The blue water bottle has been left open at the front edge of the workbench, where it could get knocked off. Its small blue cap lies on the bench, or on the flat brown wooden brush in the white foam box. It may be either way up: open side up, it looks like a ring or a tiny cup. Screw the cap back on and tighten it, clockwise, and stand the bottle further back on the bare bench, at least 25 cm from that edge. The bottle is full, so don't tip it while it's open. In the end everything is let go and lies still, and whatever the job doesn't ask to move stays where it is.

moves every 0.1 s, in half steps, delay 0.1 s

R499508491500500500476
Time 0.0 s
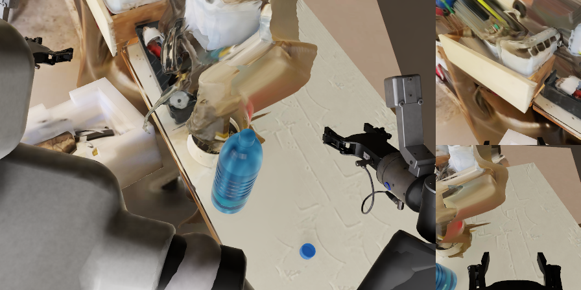C560 R576656351485559579599502517070e549660241 L429683412531555578593499463071e379679293

R499514482502502499476
R497528463503504501485
R496540449e450496437
R494558430503504501500e429488417
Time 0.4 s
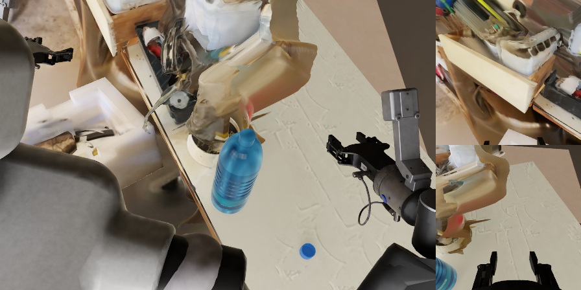C560 R576660345486557581599501516048e542661236 L429683412531555578593499463071e379679293

R496574412502506499500
R493580405502510503500
R492580403504510502500
R492578403504508502500e403462432
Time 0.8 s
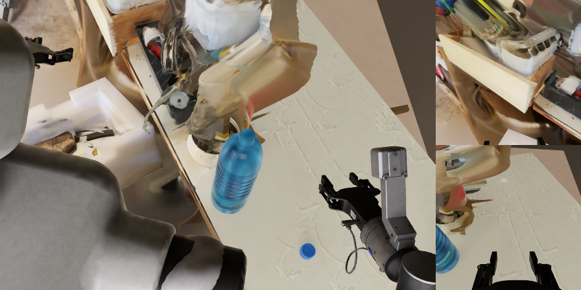C560 R575672331489555583599500513048e527660224 L429683412531555578593499463071e379679293

R495580399504508502500e416448435
R494586397499508503500
R492582403502510503500
R493566421502508503500e454464473
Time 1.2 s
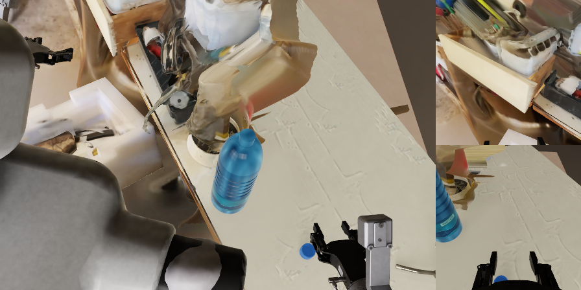C560 R573689310493551586600499508048e509653214 L429683412531555578593499463071e379679293

R494554434502506503500e478456469
R494542450
R496530465
R497514483e502478487
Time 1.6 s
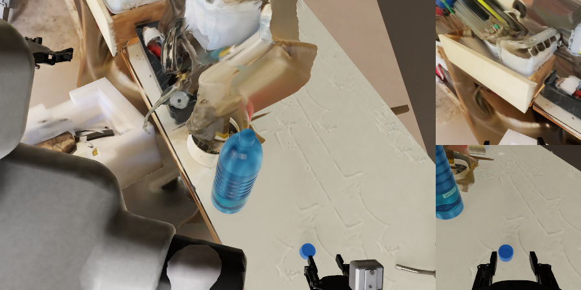C560 R573696301495550587600499506048e505649210 L429683412531555578593499463071e379679293

R499506494e505478488
R498504497
hold
hold
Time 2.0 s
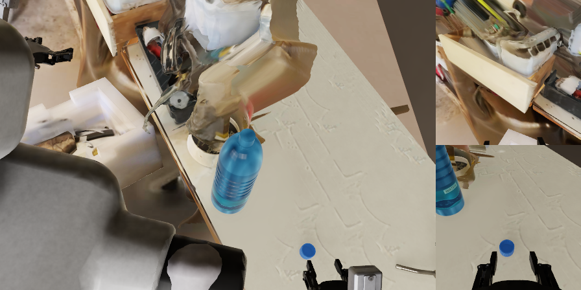C560 R572697300495550586600500506048e505646209 L429683412531555578593499463071e379679293

hold
R499508505
R496512509
R491522521e511492496
R490530531502502499500e516494495
R484538532
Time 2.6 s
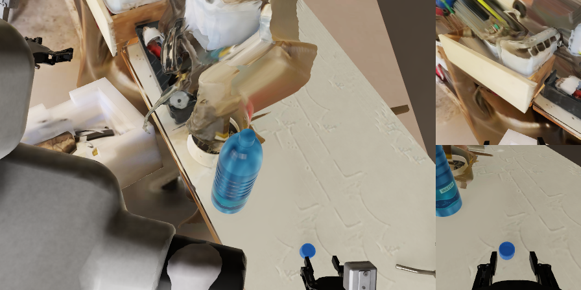C560 R572700303496550587600499505048e506647209 L429683412531555578593499463071e379679293

R485540534
R491528533
R495520528
R498514517
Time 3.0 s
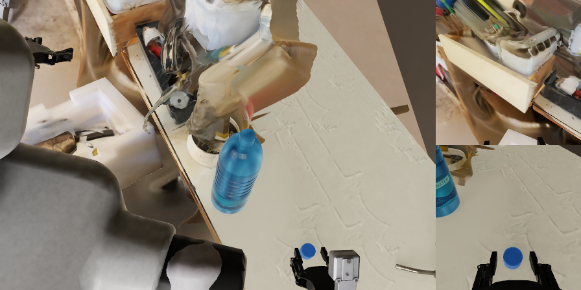C560 R569707309496550587600500505048e508649210 L429683412531555578593499463071e379679293

R500508512
R501504506e511496498
Re510494497
hold
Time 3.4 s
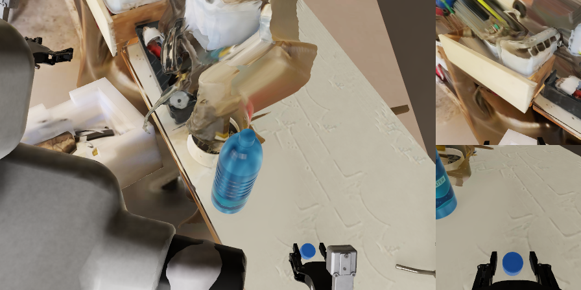C560 R569708311496550587600500505048e509650211 L429683412531555578593499463071e379679293

hold
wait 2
R500504500
R500506500
R500506500
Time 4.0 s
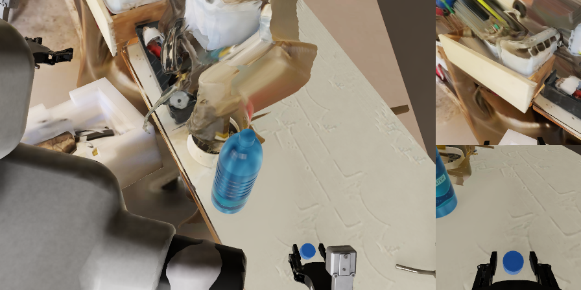C560 R569709311496550587600500505048e509649211 L429683412531555578593499463071e379679293

R501504502
R499506503
R499506503
R501506502
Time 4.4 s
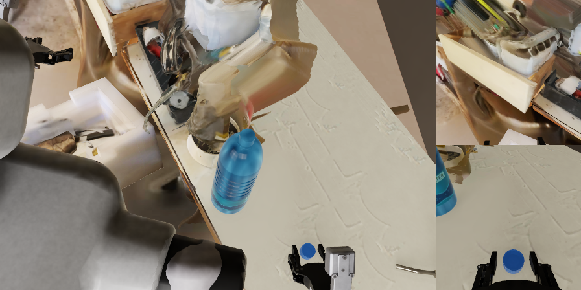C560 R569710311496550587600500505048e510650211 L429683412531555578593499463071e379679293

R501508502
R500508500
R499510498
R500500500
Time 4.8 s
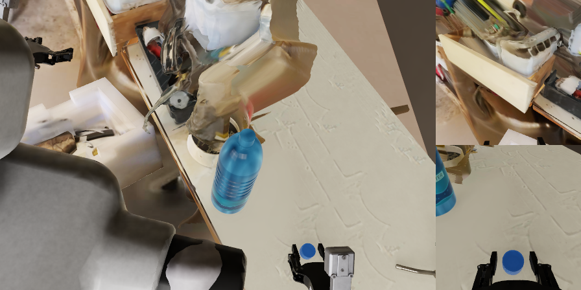C560 R570710311496549587600499505048e510650211 L429683412531555578593499463071e379679293

R500500500500500500500
hold
hold
R500502500500500500460
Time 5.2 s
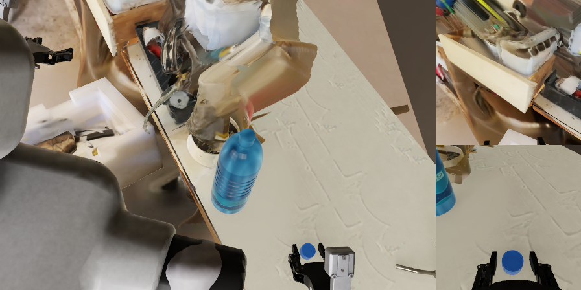C560 R570710311496549587600499505048e510650211 L429683412531555578593499463071e379679293

R500502500500500500460
R498500501500500500465
R498500501500500500471
R500500500500500500471
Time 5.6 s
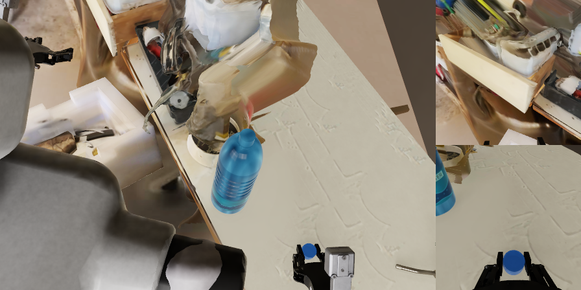C560 R570710311496549587600499505030e510650211 L429683412531555578593499463071e379679293

R500500500500500500471
R499490498 L500500500500500500478
R501482497 L500500500500500500478
R505460497502498499490 L500500500500500500486
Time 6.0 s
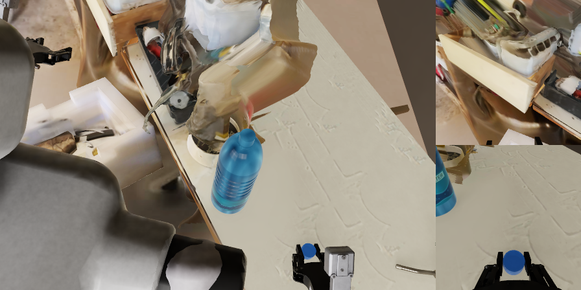C560 R569710311496549587600499505030e510650211 L429683412531555578593499463057e379679293

R508444498504498500490
R509418504513494495490 L508492493498504497500
R507400508521490492490 L516486488495508491500e482494508
R505388516529486490490 L531468478493516483500e477492516
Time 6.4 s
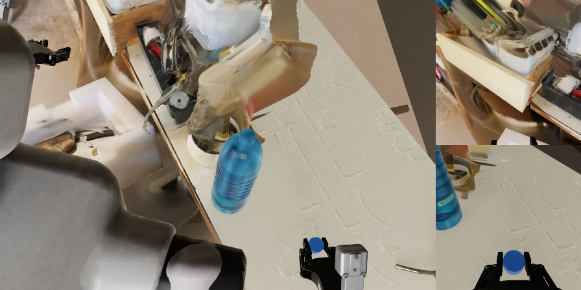C560 R570694312493541591600497509030e510648210 L431682410536555575592495460049e378679294

R502382524535482489490 L538454469491522480500
R500376532542478485490 L554436457487530470500
R499374535545478486490e544504509 L566426450483534463500
R499376535546480487490e553500508 L567420448484536461500
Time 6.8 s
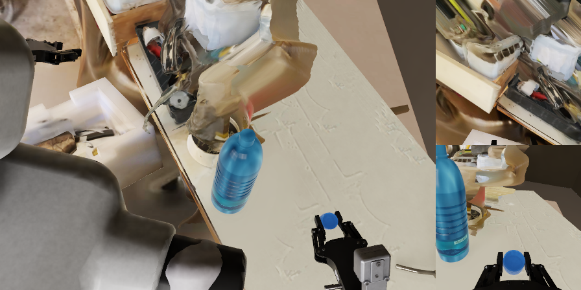C560 R569672317483518597597487519030e513649211 L442673402558553561580475446049e375677298

R496380533545478486490 L566422446482538462500
R494380534545478486490 L567424448481538463500e459474549
R495376535547478485490e570512529 L566426450483538463500e475478549
R481382534546478487490e566504526 L569428448482538462500
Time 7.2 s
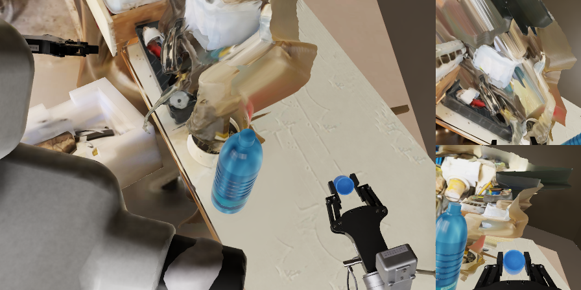C560 R568647323468488594592470527030e524652215 L457656389586538534550446432049e368673307

R462396534543476487490 L574428444480540461500
R441404530543478487490 L577424442481540460500e509490548
R426408529544478488490e537514532 L575424443481540460500e510490550
R407418526544478488490e534508527 L574428441480540461500
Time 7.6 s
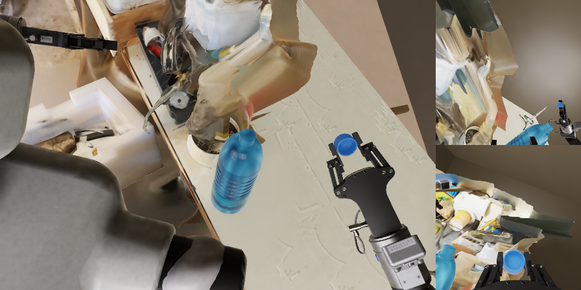C560 R560627329453464580584454528030e533655222 L472640377599512503511427432049e370672316

R395428526540478489490 L577426442479540459500
R391428524541478488490 L579424441479540459500e549498548
R391426524544478488490 L576424440479542459500e548492551
R393426523542478489490e542524566 L574430441482540462500
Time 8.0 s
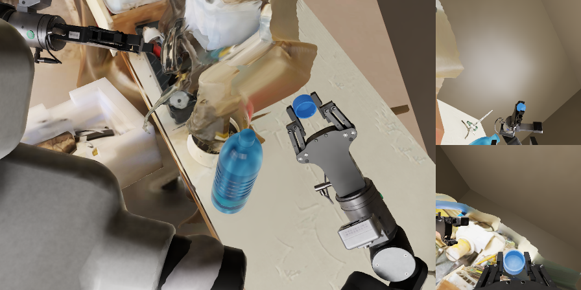C560 R537611335438446557575438523030e539660231 L489622363593477471465421450049e381672325

R395428519541478490490e544524576 L576428440481540460500
R410440515533480490490 L567434448483534466500e570490541
R425446511530484492490 L557446458484528472500e550480543
R448460507522488494490 L539468471492520482500
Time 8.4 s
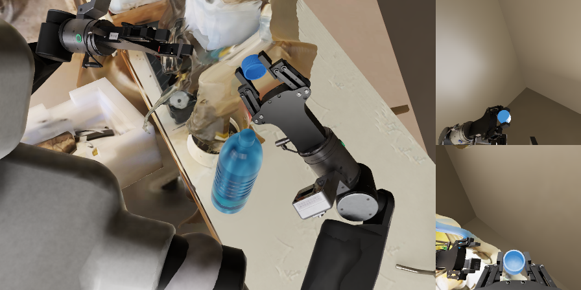C560 R520601339429440537569429517030e544665243 L500610353577453457438428469049e393672332

R465470504517492497490e499522554 L529480479496514489500
R485484502509496499490e493516532 L514488492497506495500
R496492498 L505496497e495490515
Le488490511
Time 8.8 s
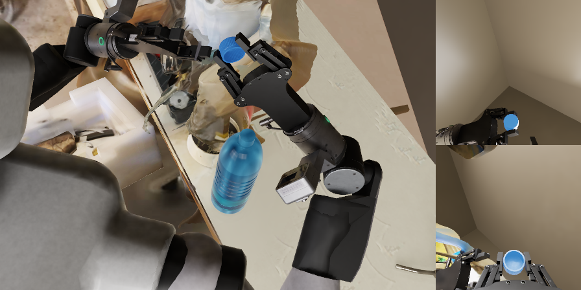C560 R514596340426438528566427514030e545668252 L504606350569445453430432477049e398670335

hold
hold
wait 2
L507496496
L511490491
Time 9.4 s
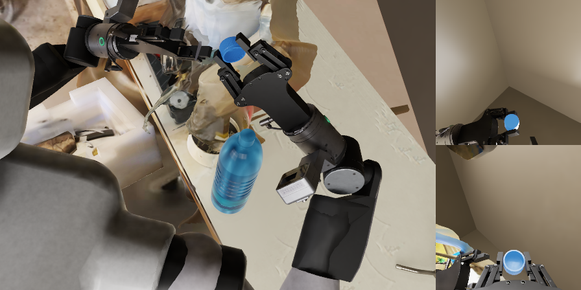C560 R514596340426438527567427514030e545668252 L505606350569446452431432477049e397669337

L523482480e505488516
L531474473e508486521
L535476468
L535472468
